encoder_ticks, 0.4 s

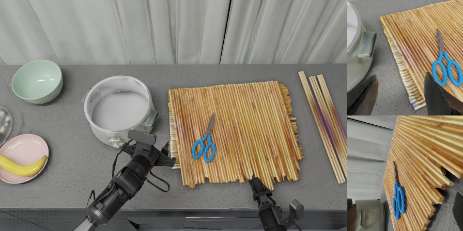R joints 4 41 -10 -24 -10 100, 251 -247 97, 94 16 -29, -23 -29 -93, 94. L joints -39 83 -79 22 39 -31, 359 60 200, 73 -27 -62, -34 -94 0, 50. Camera 1 -8 1011, 49 2 -87, 0 -100 -3
2098,2513,1929,1776,1930,3183,94,1604,2990,1152,2295,2495,1700,50

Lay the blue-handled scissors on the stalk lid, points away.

done
